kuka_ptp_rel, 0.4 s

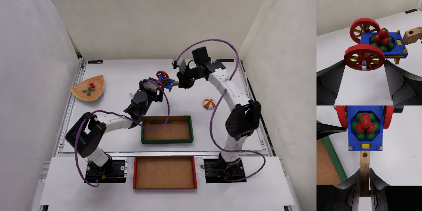R joints 19 105 101 -52 -33 -37, 389 -86 192, 26 67 -70, 92 -38 -2, 14. L joints -41 91 43 46 -18 1, 388 40 177, 92 -39 -3, -39 -92 -3, 75. Camera -181 18 937, 51 1 -86, 0 -100 -1

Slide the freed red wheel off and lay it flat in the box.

R: GRIP(0.0)
L: PTP_REL {A1 0.00, A2 0.02, A3 -0.24, A4 -0.02, A5 0.01, A6 -0.02}
L: GRIP(61.5)
